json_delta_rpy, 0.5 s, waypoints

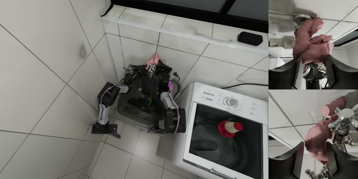R 445 -212 294, 99 -16 4, 6 15 -99, 48. L 453 -121 245, 73 -64 26, -1 38 93, 42. Camera -128 -37 970, 46 2 -89, 1 -100 -2

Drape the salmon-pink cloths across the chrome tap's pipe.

{"right": {"position": {"x": -0.5, "y": 1.3, "z": 0.8}, "rotation": {"roll": 0.3, "pitch": -0.3, "yaw": 0.2}, "grip": 0.28}, "left": {"position": {"x": -0.4, "y": 0.4, "z": 0.1}, "rotation": {"roll": 0.1, "pitch": 0.1, "yaw": 0.0}}}
